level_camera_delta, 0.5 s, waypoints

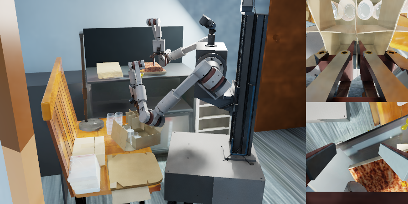R 51 514 2186, 5 100 -2, -98 5 17, 78. L -79 717 1744, 16 98 8, -49 1 87, 1. Camera 897, 0 34 94, 100 0 0

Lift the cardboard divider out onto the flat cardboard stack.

R500500500500500500500 L498451499500500501499
